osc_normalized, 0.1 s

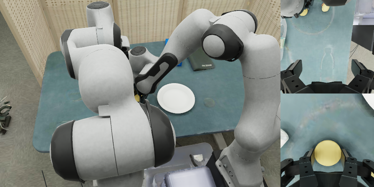R 426 123 20, 0 1 -100, -87 -50 0, 45. L 323 253 305, -4 -1 -100, -100 -2 4, 85. Camera -332 233 1033, 61 -10 -79, -16 -99 0

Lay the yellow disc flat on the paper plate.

[-0.013, -0.081, 0.044, -0.001, -0.002, 0.005, 0.89, 0.000, 0.000, 0.000, 0.000, 0.000, 0.000, -1.00]
